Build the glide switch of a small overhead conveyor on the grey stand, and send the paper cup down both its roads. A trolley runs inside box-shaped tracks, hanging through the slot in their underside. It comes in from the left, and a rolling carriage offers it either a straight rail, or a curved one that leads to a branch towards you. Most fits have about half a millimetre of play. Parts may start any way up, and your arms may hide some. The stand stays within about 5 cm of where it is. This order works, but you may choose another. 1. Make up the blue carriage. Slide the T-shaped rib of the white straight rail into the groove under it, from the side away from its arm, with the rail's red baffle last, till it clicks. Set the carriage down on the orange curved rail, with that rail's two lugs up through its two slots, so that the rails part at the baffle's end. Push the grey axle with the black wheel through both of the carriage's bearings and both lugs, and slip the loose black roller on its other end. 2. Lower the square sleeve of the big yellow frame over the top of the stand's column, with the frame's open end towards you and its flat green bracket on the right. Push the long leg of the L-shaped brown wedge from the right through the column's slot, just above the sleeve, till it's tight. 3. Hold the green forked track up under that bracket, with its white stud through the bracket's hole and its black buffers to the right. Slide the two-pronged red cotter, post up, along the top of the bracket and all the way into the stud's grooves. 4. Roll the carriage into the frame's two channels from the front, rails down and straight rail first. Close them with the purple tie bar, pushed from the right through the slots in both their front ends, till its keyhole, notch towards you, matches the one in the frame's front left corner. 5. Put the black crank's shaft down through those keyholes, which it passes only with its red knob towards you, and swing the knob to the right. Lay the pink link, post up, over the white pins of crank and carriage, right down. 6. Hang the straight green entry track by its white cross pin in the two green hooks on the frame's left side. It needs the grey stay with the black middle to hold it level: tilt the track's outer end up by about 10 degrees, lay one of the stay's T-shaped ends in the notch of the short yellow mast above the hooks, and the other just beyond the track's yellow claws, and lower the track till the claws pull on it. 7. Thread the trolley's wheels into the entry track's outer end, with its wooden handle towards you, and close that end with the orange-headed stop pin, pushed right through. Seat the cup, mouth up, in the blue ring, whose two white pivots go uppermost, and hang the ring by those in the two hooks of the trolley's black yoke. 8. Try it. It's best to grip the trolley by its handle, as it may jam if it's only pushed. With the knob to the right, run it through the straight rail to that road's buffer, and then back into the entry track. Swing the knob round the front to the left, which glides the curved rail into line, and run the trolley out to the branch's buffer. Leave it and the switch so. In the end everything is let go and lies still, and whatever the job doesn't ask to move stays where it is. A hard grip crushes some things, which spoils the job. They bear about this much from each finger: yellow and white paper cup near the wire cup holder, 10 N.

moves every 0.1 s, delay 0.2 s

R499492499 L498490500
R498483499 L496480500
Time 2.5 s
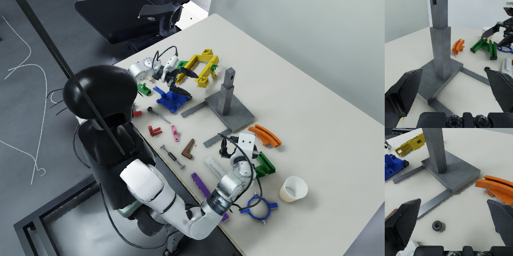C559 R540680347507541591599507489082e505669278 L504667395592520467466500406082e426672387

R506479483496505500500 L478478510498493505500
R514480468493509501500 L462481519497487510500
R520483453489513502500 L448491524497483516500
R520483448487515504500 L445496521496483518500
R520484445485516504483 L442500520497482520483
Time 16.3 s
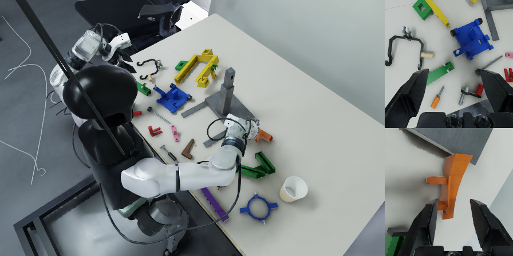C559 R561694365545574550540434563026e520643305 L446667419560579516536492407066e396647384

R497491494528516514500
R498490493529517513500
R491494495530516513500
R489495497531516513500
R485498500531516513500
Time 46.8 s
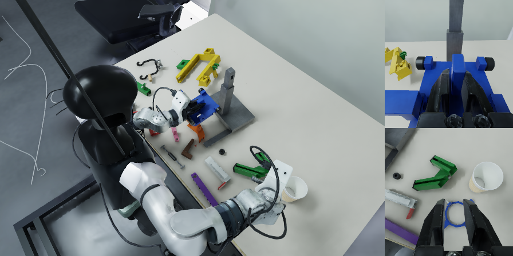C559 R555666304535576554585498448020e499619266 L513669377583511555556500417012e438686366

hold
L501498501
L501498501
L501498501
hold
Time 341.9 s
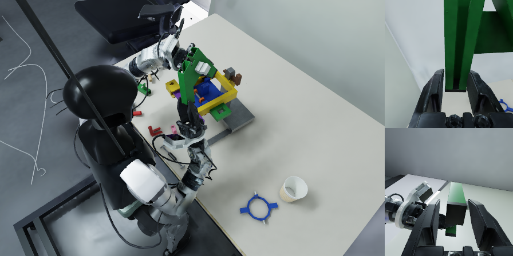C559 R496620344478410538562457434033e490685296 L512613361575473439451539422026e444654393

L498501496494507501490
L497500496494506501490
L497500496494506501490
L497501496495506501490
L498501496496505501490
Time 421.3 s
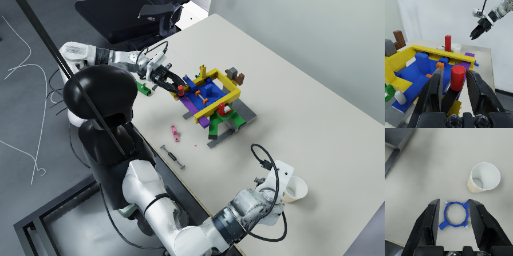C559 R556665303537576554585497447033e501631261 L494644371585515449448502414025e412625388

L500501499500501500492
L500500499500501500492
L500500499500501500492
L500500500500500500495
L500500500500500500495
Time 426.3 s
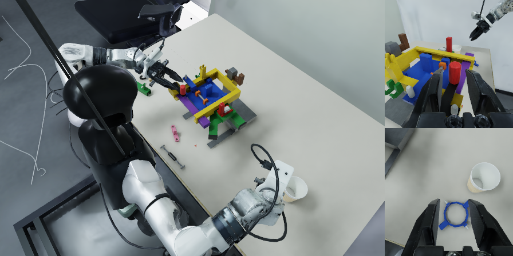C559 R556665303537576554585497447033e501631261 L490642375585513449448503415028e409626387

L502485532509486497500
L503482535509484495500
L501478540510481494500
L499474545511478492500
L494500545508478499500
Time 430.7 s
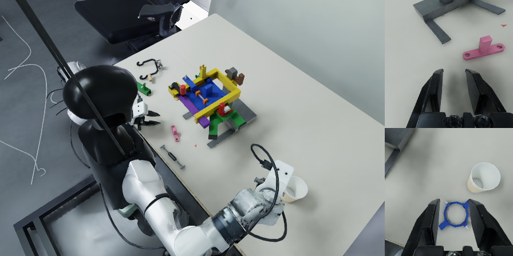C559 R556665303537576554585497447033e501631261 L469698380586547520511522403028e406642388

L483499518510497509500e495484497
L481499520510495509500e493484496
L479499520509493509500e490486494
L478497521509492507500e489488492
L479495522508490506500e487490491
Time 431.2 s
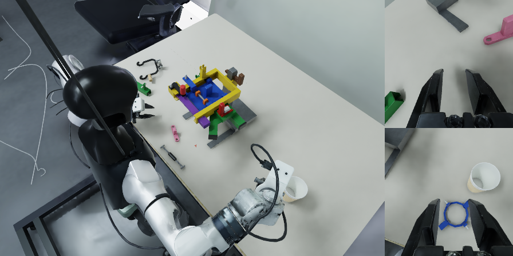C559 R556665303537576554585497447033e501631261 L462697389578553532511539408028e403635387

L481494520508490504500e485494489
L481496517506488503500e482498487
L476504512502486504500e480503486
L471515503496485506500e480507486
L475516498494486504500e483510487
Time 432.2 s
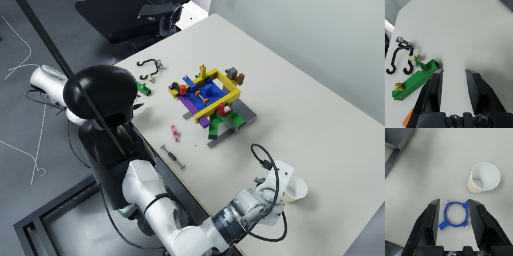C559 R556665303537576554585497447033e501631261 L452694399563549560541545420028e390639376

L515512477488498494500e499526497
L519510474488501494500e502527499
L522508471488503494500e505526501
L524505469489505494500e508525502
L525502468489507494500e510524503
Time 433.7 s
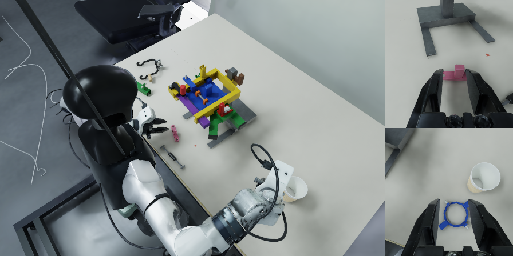C559 R556665303537576554585497447033e501631261 L480692368586542528531501405028e399667377

L500499497
hold
hold
hold
hold
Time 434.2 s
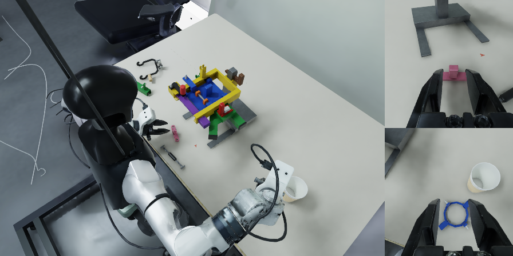C559 R556665303537576554585497447033e501631261 L480692366587542526529500404028e399668377

hold
hold
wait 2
L504508502
L508516503
L510523506
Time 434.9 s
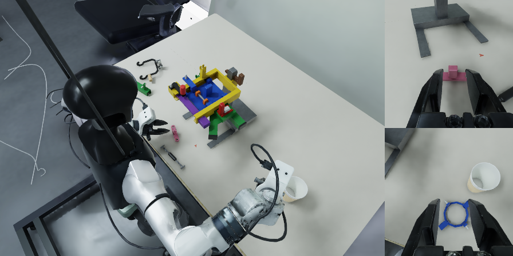C559 R556665303537576554585497447033e501631261 L480692366587542526529499404028e400668377

L509524507
L507519506
L507515506
L507511506
L508508506
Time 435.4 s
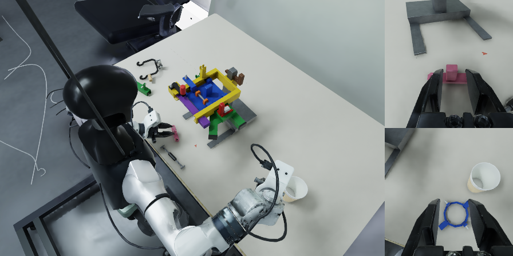C559 R556665303537576554585497447033e501631261 L484699367587542525529498404028e403673376

L506509506
L506510505
L503508505
L503508504
L504508505
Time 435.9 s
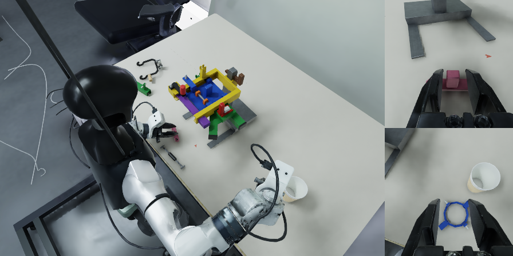C559 R556665303537576554585497447033e501631261 L488700368587541525528499404028e405675376

L503507505
L501506504
L500505503501499501471
L500505503501499501471
L500504503501499501485
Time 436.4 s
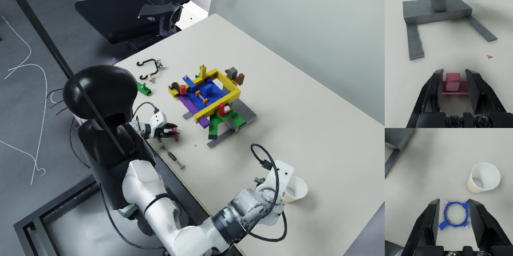C559 R556665303537576554585497447033e501631261 L489701368587542525528499404016e406676376

L499505503501499501486
L499505503501499501486
L499505502501499501486
L498504501
L498504500
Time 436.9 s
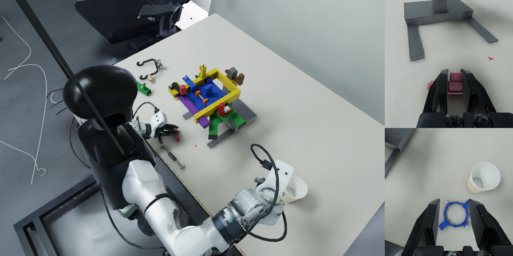C559 R556665303537576554585497447033e501631261 L489701369588540526529499404015e406676376

L498504500
L498504500
L498504500
L498503500
L498503500
L498503500
R493496511504495499500 L499498500
R485491522508490498500 L500492499500500500490
R474483536513484495500 L498481513499501498490
R466477545516480493500 L496472527498501496490
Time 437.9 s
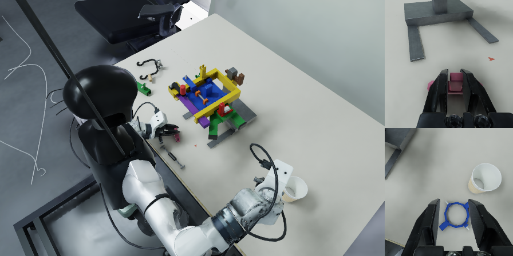C559 R554664306535573558587498450033e501632261 L489701369587541527529500404015e405673377

R460474549518478492500 L495456538500504493490
R458474550518477491500 L498442538501507488490
R457475549517477491500 L502433538505511487490
R457476548517477492500 L507430535507514487490
R456478546517477494500 L512427537510513487490
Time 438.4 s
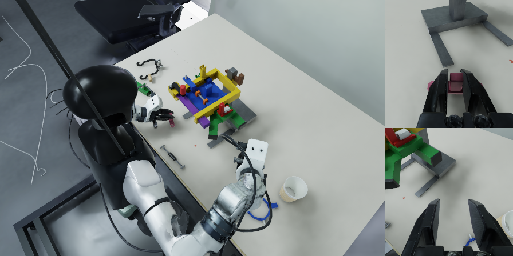C559 R539653327520551584598494480033e500636259 L484690385588542522522504403016e401657384

R456477545517477494500 L511431542511510489490
R456477543517478495500 L513428540510509488490
R456478541518479497500 L513425539510508488490
R467483530515484500500 L514423526507514488490
R477487521513489501500 L515421515504519489490
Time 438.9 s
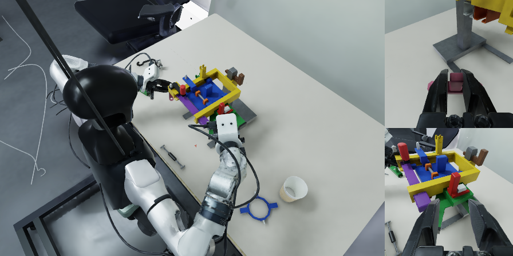C559 R519642347493528596598483512033e503634262 L486668400593534509504515401016e403633386

R490493509508496502500 L513432498499525492490
R496496503504499502500 L515435483499530494490
L513441470497534496490
L510446465497535497490e522499506
L506457466498533500490
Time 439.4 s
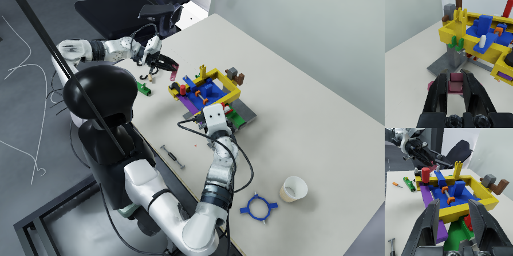C559 R513639352483518597596481520033e504629265 L490648398590534473468510406016e412622386

R502499500 L504458464503530497490
L502462478505517494490
L503461487506509489490e501508503
L502473497504503491490e500504502
L502480500503501493490
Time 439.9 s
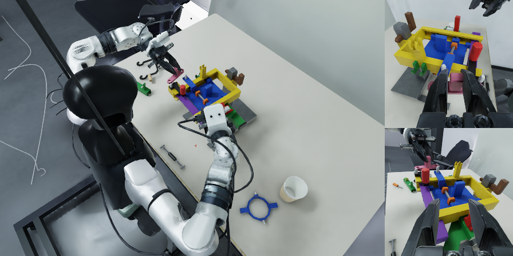C559 R513639352483517597596482520033e504629265 L490641387572537442437501422016e419626390

L502478499504501492490
L501483501503500493490
L501488501501500495490
L501493501501500497490
L500496501
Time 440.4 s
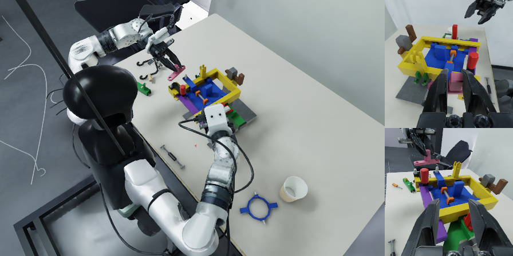C559 R514639352484517597597482519033e504629265 L491637386573535442436506423016e419627390

hold
hold
hold
hold
hold
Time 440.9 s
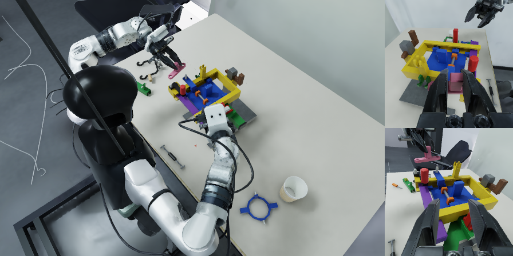C559 R514639352484517597597482519033e504629265 L491636387574534442436508423016e419626390

hold
Le500500500
L499500502501499500490e499499500
L497499504502498500490e497498499
L495498506503497501490e495497498
L493497507504497501490e494496498
L491498509504496502490e493496497
L488497511505495502490e491496496
L486498514505494503490e490496496
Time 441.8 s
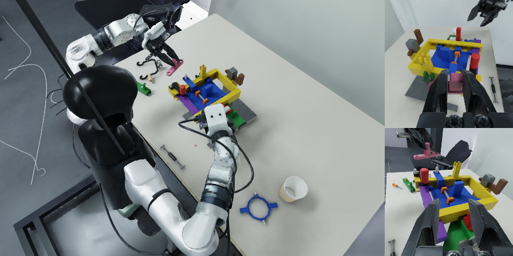C559 R514639352484517597597482519033e504629265 L488634389576537447439512421016e416626389

L485498515504493503490e489497496
L483500517503492503490e488498496
L481499518503491502490e486500495
L480499519503491501490e486501495
L479502519501491502490e486503496
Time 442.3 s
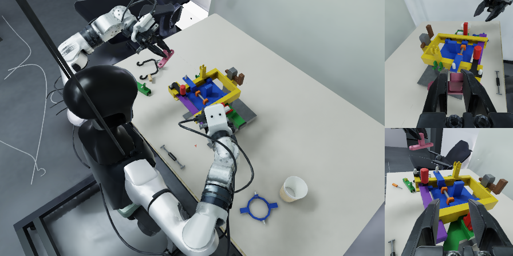C559 R514639352484517597597482519033e504629265 L481630396582540459449518416016e411625387

L479504518499491502490e487505497
L480505517498491501490e488507497
L481506516497492500490e489509498
L483506513496494499490e491511499
L485507511495496499490e493512501
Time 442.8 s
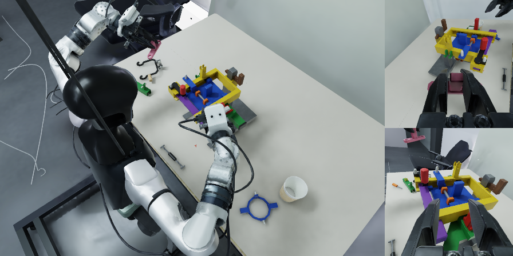C559 R514639352484517597597482519033e504629265 L471629405588537470462518409016e404628386

L489508508494497498490e496515503
L494512506493499499490e499518505
L499519504491501501490e503520508
L504531502488503506490e506518509
L508531499489505507490e508515508
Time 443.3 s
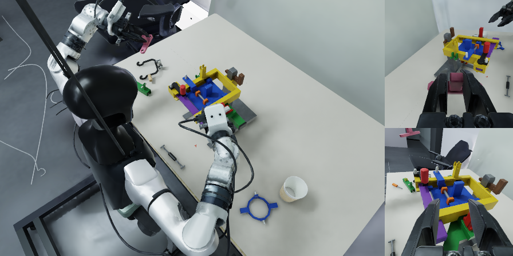C559 R514639352484517597597482519033e504629265 L466627408593523471467517407016e402635387

L512521493492508504490e511512509
L516518489493510504490e514510509
L518518487494511505490e516509509
L520515485496511506490e518506509
L521511482498512506490e519503509
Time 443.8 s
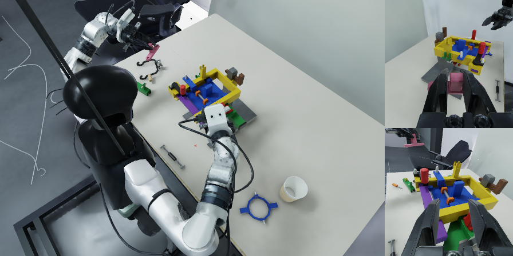C559 R514639352484517597597482519033e504629265 L472634406588520458456504410016e408642391

L522511480498513507490e520501509
L522509478500513507490e521499508
L521506477502513507490e521496507
L520506477503512508490e521494505
L517503477505512507490e520491504
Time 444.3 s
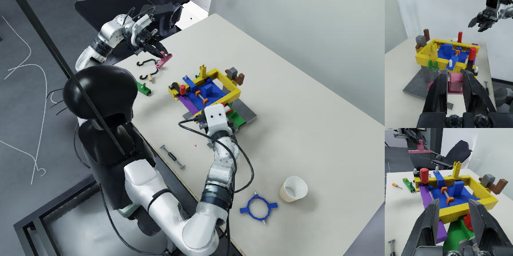C559 R514639352484517597597482519033e504629265 L482635397577522440439500421016e417642395

L516504478506511508490e518490503
L514504479506510507490e517490502
L512503481507508507490e515489501
L509503483507507507490e513490500
L508502484507507506490e512490500
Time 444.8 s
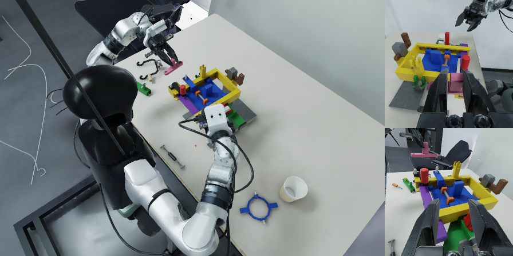C559 R514639352484517597597482519033e504629265 L489634387564532430426501432016e426639397

L506503486506506505490e510491499
L505503489505504505490e507492499
L503502492505503504490e505493499
L501501494504502503490e503495499
L500502497503501501490e501498500
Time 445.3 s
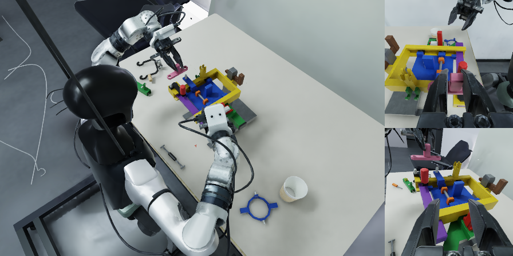C559 R514639352484517597597482519033e504629265 L492634381556541428421501439016e430636397

L499501499
L499501498
hold
L499500498
L499500498
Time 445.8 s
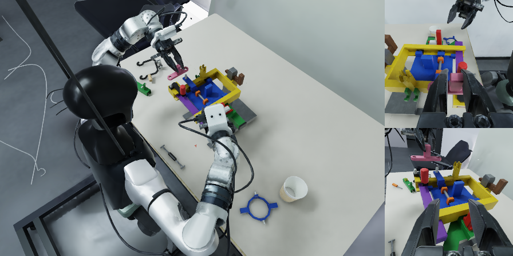C559 R514639352484517597597482519033e504629265 L492634381556542429421501439016e431635396

L499500498
hold
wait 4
L500504500
L500507500
L500508500499501500490
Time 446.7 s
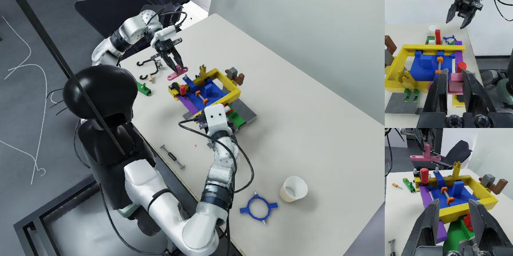C559 R514639352484517597597482519033e504629265 L492634381555543429420502440016e431635396

L500507499
L500506499498501498490
L500507499498501498490
L500503499
Le496497500
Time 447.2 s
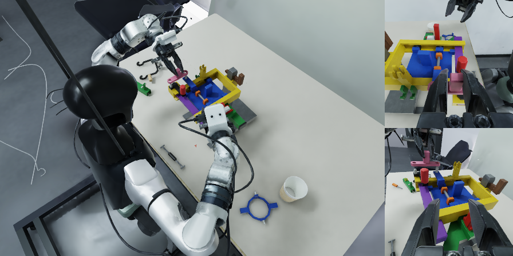C559 R514639352484517597597482519033e504629265 L492639381555543428420501440016e430637397

L500498499e496496499
hold
hold
hold
hold
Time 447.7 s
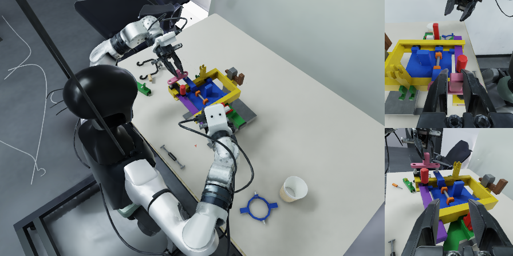C559 R514639352484517597597482519033e504629265 L492639381554542428420502441016e429636397

hold
hold
hold
L500503501499498499490
L501506501498498499490
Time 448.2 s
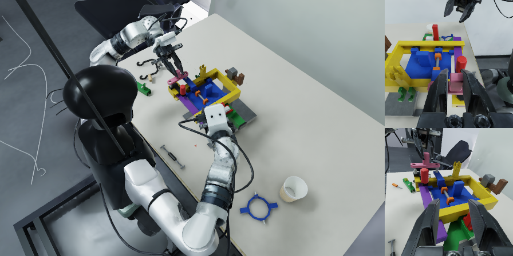C559 R514639352484517597597482519033e504629265 L492639380554542427419502441016e429637397

L500505500
L499502497
L499501497
L499500498
L499500498
